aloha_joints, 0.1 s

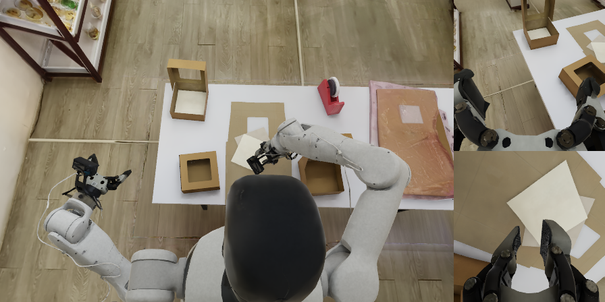R joints -149 69 128 -89 -43 -40 0, 430 -83 112, -4 34 -94, 82 54 17, 26. L joints 94 -75 -148 -118 14 -50 -77, 353 450 291, 89 -36 -29, -37 -93 1, 120. Camera 56 58 1252, 33 0 -94, 0 -100 0
[1.639, -1.312, -2.590, -2.067, 0.241, -0.869, -1.336, 1.00, -2.599, 1.198, 2.236, -1.550, -0.745, -0.702, -0.007, 0.22]

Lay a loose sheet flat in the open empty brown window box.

[1.639, -1.312, -2.590, -2.067, 0.241, -0.869, -1.336, 1.00, -2.645, 1.275, 2.252, -1.478, -0.812, -0.706, -0.030, 0.21]
